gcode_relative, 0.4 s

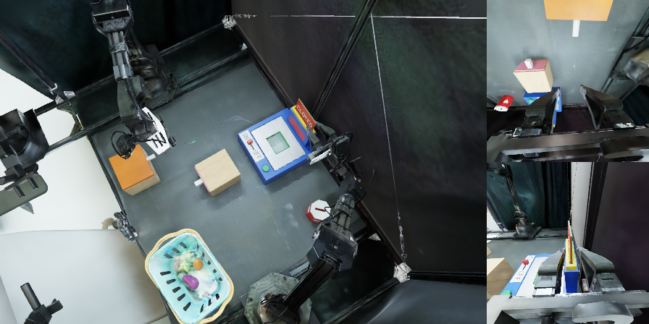R 383 -41 200, 2 100 0, 100 -2 -1, 21. L -37 152 205, 21 0 -98, -4 100 -1, 44. Camera -33 -301 1193, 15 26 -95, 86 -50 0

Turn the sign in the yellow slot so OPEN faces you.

T1 G91 G1 X-0.1 Y0.3 Z0.8 A-0.1 B0.3 C0.2 S0.0
T2 G91 G1 X0.8 Y0.2 Z0.1 A0.0 B0.0 C0.0 S44.7
